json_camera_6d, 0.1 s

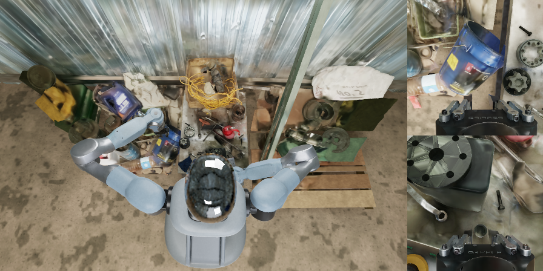R 156 221 1379, -8 1 100, 97 -22 8, 29. L -256 7 1303, 0 35 94, 100 -4 2, 30. Camera 1388, 0 -35 -94
{"right": {"position": [0.156, 0.221, 1.379], "rotation": [-0.216, -0.976, -0.004, 0.973, -0.216, 0.085], "gripper": 0.029}, "left": {"position": [-0.256, 0.007, 1.303], "rotation": [-0.045, -0.936, 0.350, 0.999, -0.041, 0.018], "gripper": 0.030}}

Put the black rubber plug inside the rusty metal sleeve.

{"right": {"position": [0.156, 0.221, 1.379], "rotation": [-0.216, -0.976, -0.004, 0.973, -0.216, 0.083], "gripper": 0.006}, "left": {"position": [-0.256, 0.007, 1.303], "rotation": [-0.046, -0.936, 0.350, 0.999, -0.042, 0.018], "gripper": 0.030}}
